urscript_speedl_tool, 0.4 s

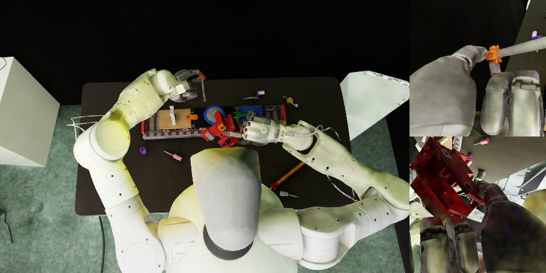R 82 1033 353, -70 70 16, 64 71 -28, 38, tips -34 -73 201, -31 -119 201, -15 -76 99, 4 -80 92, 22 -87 79. L -30 1048 601, 86 8 50, -1 99 -14, 11, tips -30 94 190, -30 113 190, -12 79 97, 5 80 91, 24 86 80. Camera 1301, -1 95 32, 100 1 0

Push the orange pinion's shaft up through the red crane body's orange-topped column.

speedl(in_tool([0.000, -0.001, -0.001, 0.00, 0.00, 0.00]), a=5) # right
rq_move(189) # right
set_thumb([0.000, 0.000, 0.000]) # right
set_index([0.000, 0.000, 0.000]) # right
set_middle([0.000, 0.000, 0.000]) # right
set_ring([0.000, 0.000, 0.000]) # right
set_little([0.000, 0.000, 0.000]) # right
speedl(in_tool([0.024, 0.028, 0.038, 0.37, -0.14, -0.49]), a=5) # left
rq_move(255) # left
set_thumb([0.000, 0.000, 0.000]) # left
set_index([0.000, 0.000, 0.000]) # left
set_middle([0.000, 0.000, 0.000]) # left
set_ring([0.000, 0.000, 0.000]) # left
set_little([0.000, 0.000, 0.000]) # left
